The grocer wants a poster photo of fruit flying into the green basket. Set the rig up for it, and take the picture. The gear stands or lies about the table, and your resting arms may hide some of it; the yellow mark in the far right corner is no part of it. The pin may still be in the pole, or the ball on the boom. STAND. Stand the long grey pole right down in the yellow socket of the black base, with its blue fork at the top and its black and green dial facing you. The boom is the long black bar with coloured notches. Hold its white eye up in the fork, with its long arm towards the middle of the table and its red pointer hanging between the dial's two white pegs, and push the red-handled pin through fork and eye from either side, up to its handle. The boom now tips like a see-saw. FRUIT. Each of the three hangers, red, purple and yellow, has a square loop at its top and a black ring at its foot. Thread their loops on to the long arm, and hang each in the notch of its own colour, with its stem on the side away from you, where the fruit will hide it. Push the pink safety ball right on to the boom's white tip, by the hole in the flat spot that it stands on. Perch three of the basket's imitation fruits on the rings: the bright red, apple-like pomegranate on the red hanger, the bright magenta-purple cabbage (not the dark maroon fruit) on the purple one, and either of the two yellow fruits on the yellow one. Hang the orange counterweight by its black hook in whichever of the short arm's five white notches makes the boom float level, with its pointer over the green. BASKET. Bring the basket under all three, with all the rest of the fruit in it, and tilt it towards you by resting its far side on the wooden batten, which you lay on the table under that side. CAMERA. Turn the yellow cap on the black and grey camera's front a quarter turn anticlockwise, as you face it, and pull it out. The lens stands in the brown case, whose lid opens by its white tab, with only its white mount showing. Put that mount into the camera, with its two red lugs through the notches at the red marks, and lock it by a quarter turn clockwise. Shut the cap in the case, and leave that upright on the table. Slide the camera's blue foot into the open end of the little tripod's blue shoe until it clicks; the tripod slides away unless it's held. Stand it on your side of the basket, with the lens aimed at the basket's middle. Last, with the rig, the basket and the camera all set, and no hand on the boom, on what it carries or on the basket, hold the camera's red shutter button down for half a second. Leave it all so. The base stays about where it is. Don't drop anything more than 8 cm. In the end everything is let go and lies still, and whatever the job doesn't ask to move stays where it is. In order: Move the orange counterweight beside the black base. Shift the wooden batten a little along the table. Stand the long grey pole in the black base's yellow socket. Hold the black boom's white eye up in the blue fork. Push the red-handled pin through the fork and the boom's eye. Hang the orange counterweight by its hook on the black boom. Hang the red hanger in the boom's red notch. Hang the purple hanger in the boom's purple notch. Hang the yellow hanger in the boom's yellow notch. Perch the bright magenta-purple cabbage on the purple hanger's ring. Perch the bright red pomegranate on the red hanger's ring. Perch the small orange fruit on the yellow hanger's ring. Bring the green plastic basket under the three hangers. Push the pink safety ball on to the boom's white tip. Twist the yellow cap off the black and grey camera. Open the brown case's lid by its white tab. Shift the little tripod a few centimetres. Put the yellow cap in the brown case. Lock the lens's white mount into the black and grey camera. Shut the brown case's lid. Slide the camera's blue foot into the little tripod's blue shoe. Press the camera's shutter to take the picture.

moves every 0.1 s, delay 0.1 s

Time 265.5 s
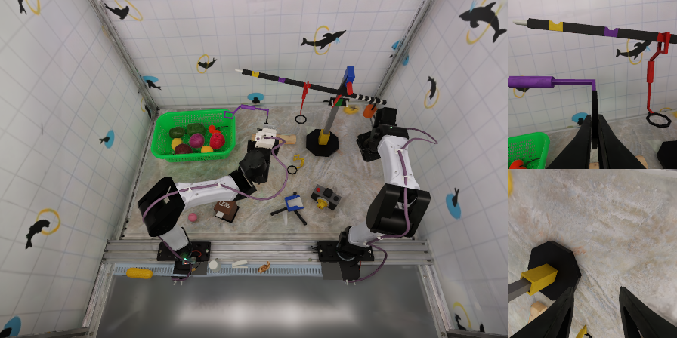C560 R604693382513592538526534410036 L506656383515488598598511487004

L500502501
L501502500
L501502500
L495503506500497508498
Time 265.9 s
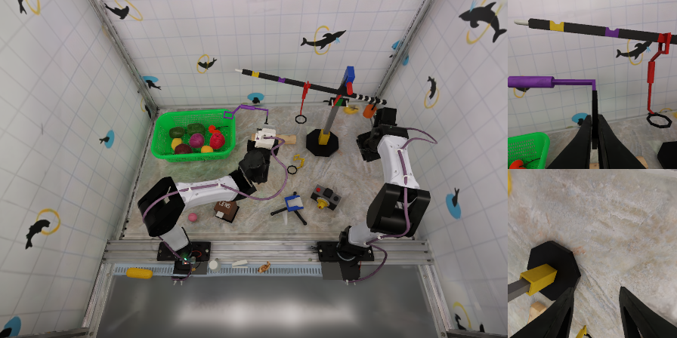C560 R604693382512592538526534410036 L506656383514488598599511487004

L490504511500495516498
L484504516500493523498
L483505518499493528498
L484506517498493531498
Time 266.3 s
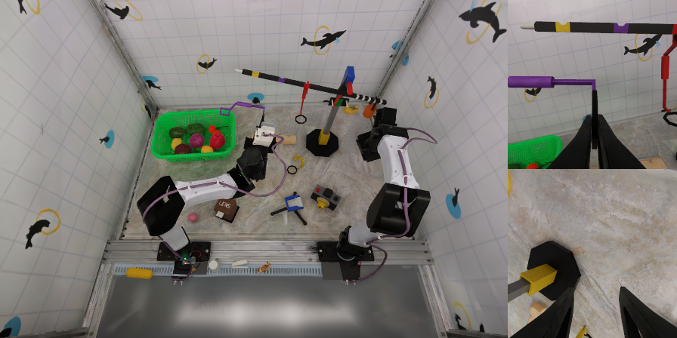C560 R604693382512592538526534410036 L502656386510488599597521492004

L484506516498494532498
L484504516498494532498
L483502516498494532498
L482501516497494532498
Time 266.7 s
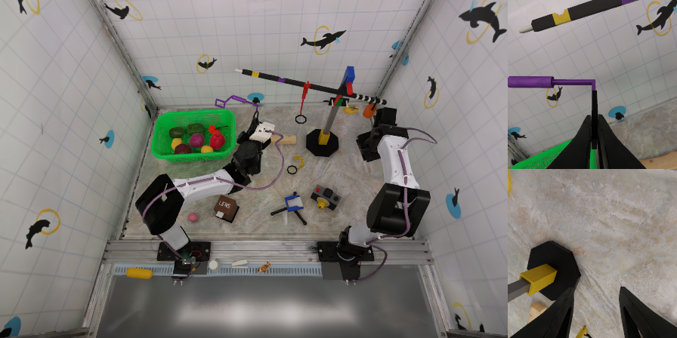C560 R604693382512592538526534410036 L496658392506492600588547499004

L481499515497494532498
L480497516497494531498
L480494516497494530498
L480492516497494530498
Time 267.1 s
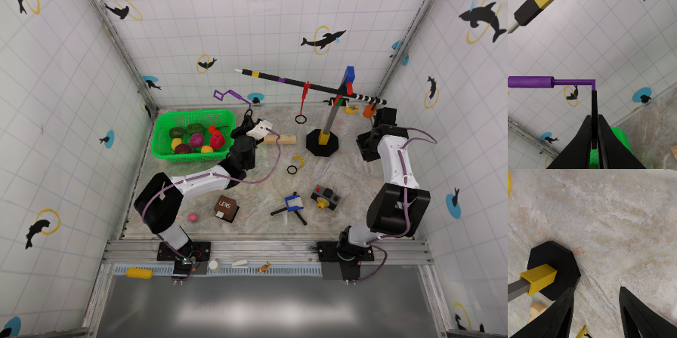C560 R604693382512592538526534410036 L489661398501496600570571502004

L480490516498495530498
L480488517498495529498
L479488518498495529498
L479487518498495529498
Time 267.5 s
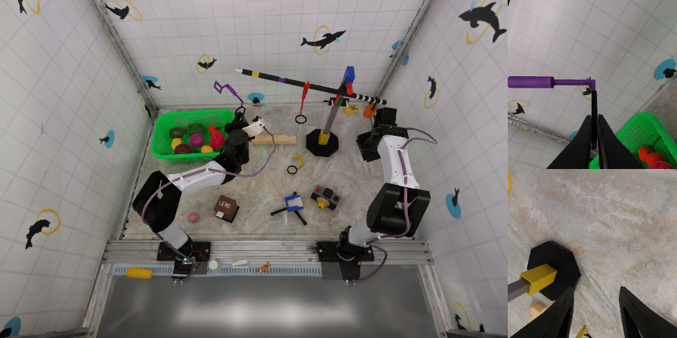C560 R604693382512592538526534410036 L480661404494499600543590503004

L479488519498495529498
L479489521497495530498
L479490522497494530498
L481492524498495529498
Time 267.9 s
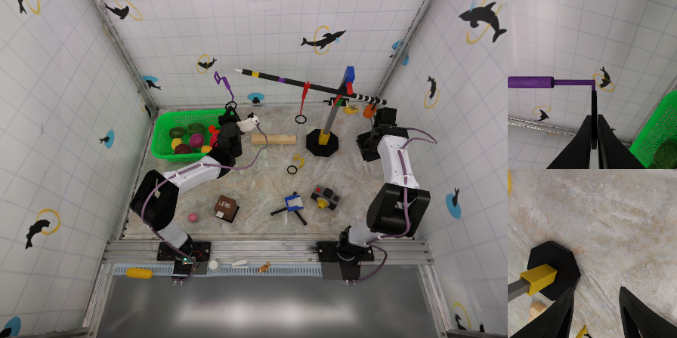C560 R604693382512592538526534410036 L473659409489499599521598504004

L484496525498495529498
L492499519498497521498
L498496516500498516498
L502491514502499513498
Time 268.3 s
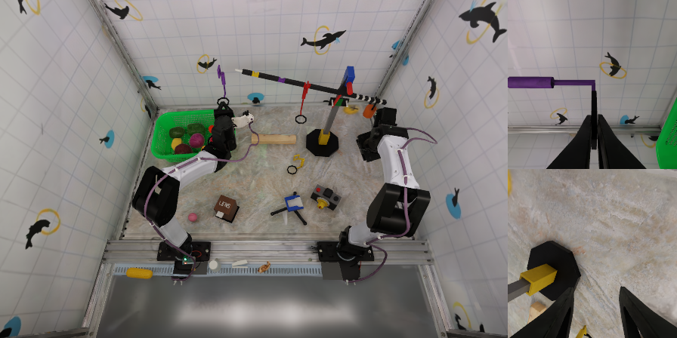C560 R604693382512592538526534410036 L466660414484500599495600500004

L508490512503499509498
L512492509503499506498
L511492506503499503498
L513492504
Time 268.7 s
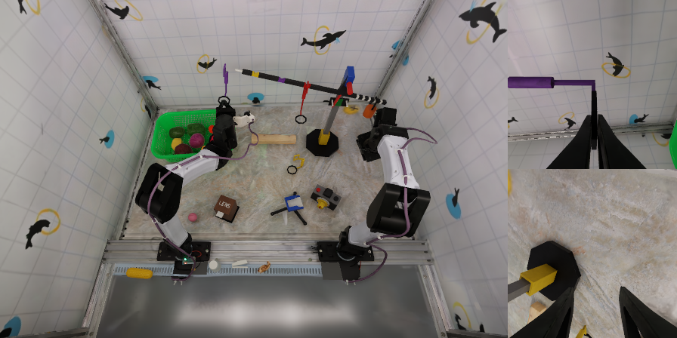C560 R604693382512592538526534410036 L467660417484498599485599499004

L514492503
L516492502
L516494501
L515494501502498498498
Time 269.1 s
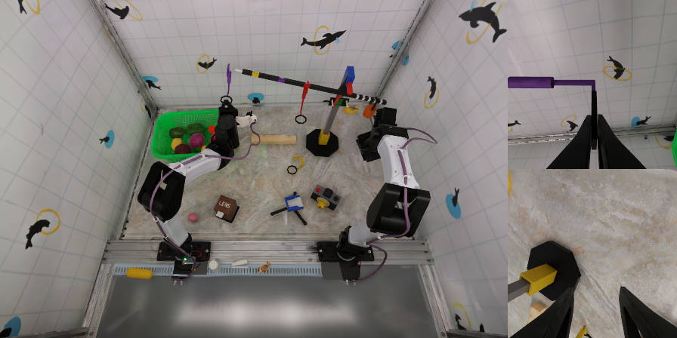C560 R604693382512592538526534410036 L469661417485498599484599500004

L512494502502498498498
L510494502502498498498
L509495501502497498498
L508495501502497498498
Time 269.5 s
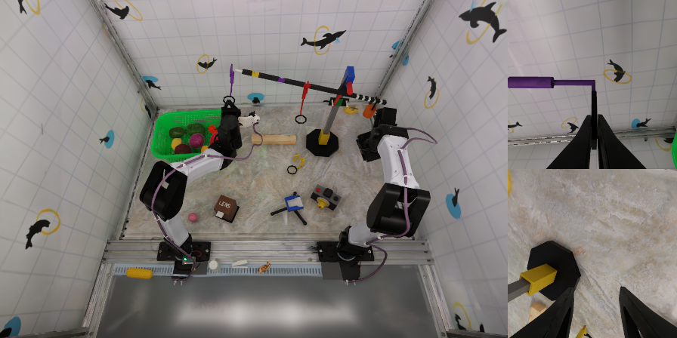C560 R604693382512592538526534410036 L472661417486497599484599500004

L508494501502498498498
L507493502502498498498
L506492502502498498498
L506493502502498498498
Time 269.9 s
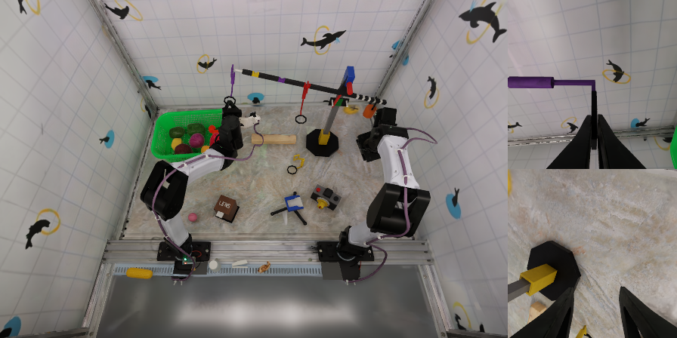C560 R604693382512592538526534410036 L472661417486498599484599500004

L506494502502498498498
L505496501
L502498500
hold
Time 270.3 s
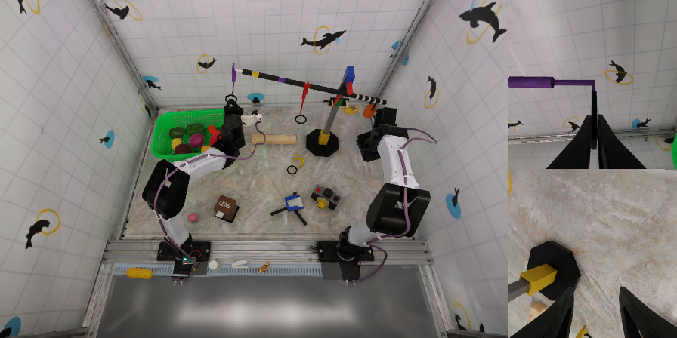C560 R604693382512592538526534410036 L474660417484497599485599501004

hold
hold
hold
hold
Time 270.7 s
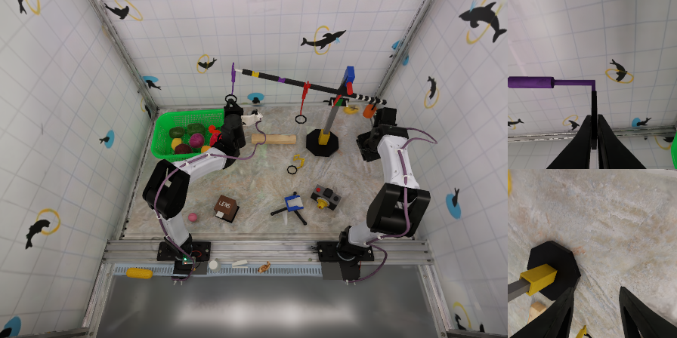C560 R604693382512592538526534410036 L474659417483496599485599501004

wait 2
L503502500
L505504500
L506504499
L506505499499501501498
L506503498
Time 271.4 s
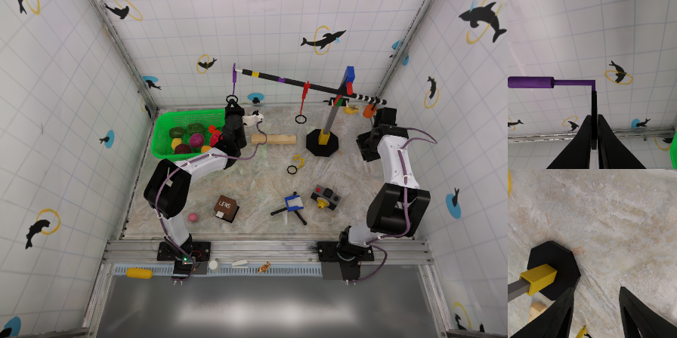C560 R604693382512592538526534410036 L475660417484496599485599501004

L506502498
L507502498
L508502498500500500498
L507501499
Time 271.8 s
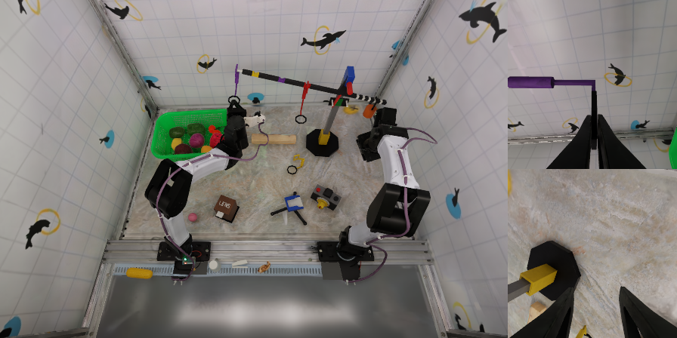C560 R604693382512592538526534410036 L477661417485496599485599501004

L506501499
L505500499
L504500498
L503501498
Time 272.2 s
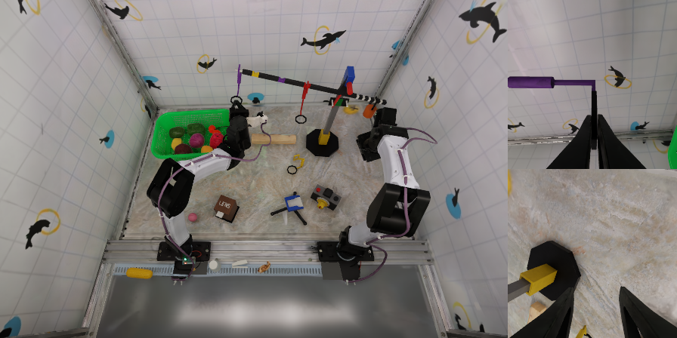C560 R604693382512592538526534410036 L479661417485496599485599502004

L503501499
L501501499
L501501499500499500498
hold
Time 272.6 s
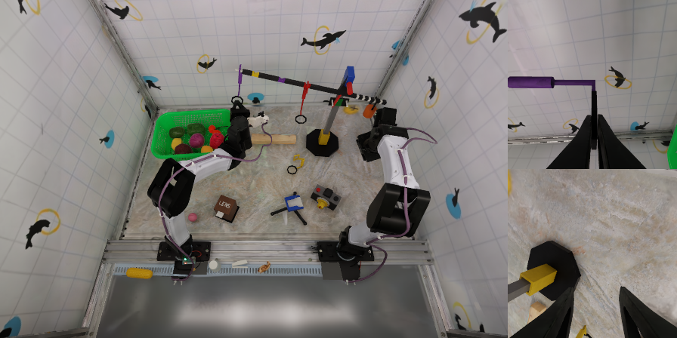C560 R604693382512592538526534410036 L479661416485496599486599502004

hold
hold
hold
hold
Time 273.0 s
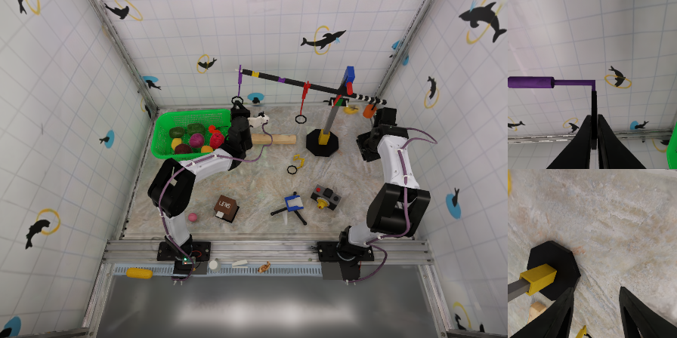C560 R604693382512592538526534409036 L480661416484496599486599502004

L500500501
L501500501
hold
L501500501
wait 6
L502501500
L504501500
L504501500
L504501500
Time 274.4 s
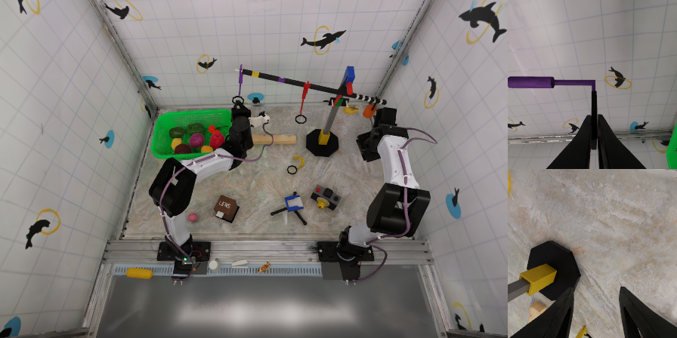C560 R604693382512592538526534409036 L481661417484496599486599502004

L503501500
L503501500
L504501500
L504501499
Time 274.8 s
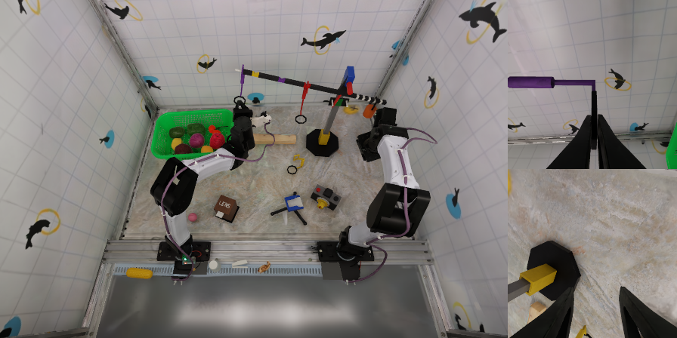C560 R604693382512592538526534409036 L482661417484496599486599502004

L504501499
L504501499
L503501500
L502501499
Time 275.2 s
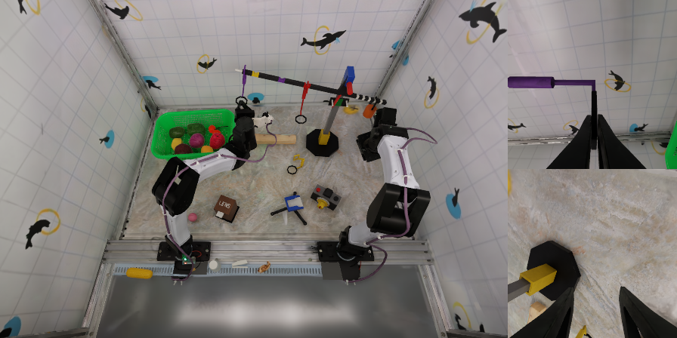C560 R604693382512592538526534409036 L484661416484496599486599502004

hold
hold
hold
hold
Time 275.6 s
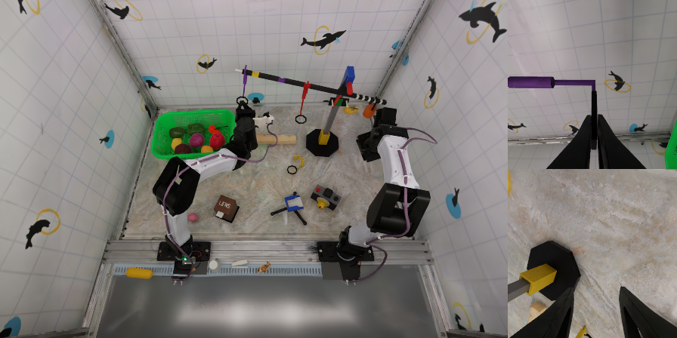C560 R604693382512592538526534409036 L484661416484496599486599502004

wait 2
L505501499
L511500498500501500498
L516500497499501499498
L517500497
L518502497499501498498
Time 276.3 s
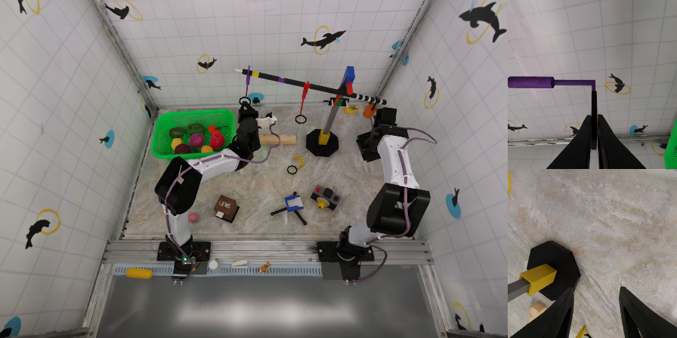C560 R604693382512592538526534409036 L488661415485495599486599502004

L519506498
L524506498498501497498
L526506498498501495498
L526506498498501494498
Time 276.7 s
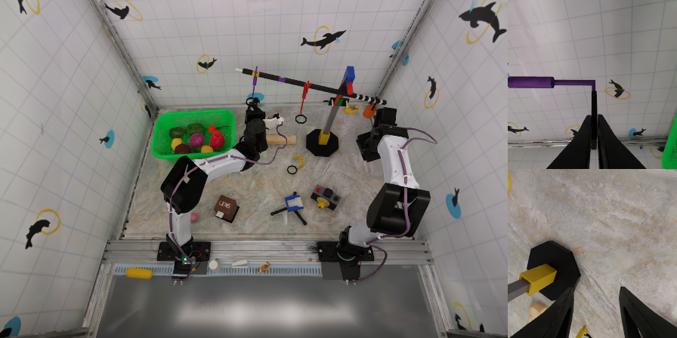C560 R604693382512592538526534409036 L494662415485496599487599502004

L525506498498500493498
L525506498498500493498
L526506497498500493498
L526506497498500493498
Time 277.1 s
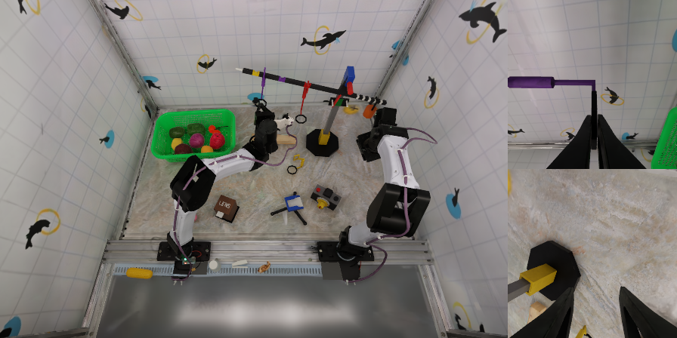C560 R604693382512592538526534409036 L503663414485497599492600501004

L526505497499501493498
L526505497499501493498
L525505497499501493498
L522505497498500494498
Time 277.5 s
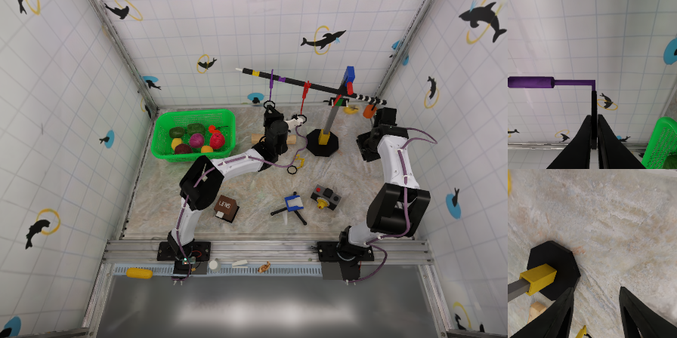C560 R604693382512592538526534409036 L511665413484499599498600501004

L519506497498500495498
L515506498498500496498
L513506498498500497498
L511506499
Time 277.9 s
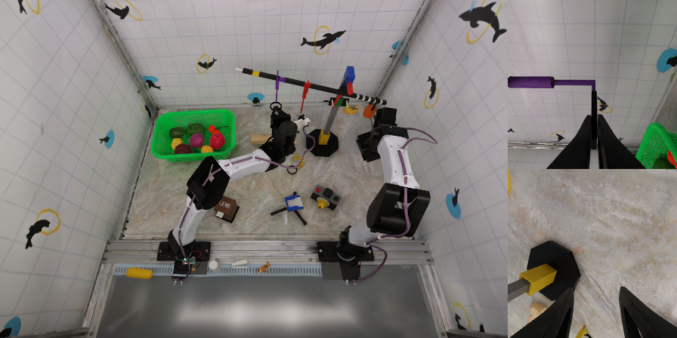C560 R604693382512592538526534409036 L516666413484500599502600500004

L510506499
L507507499
L505508499498500501498
L503511499
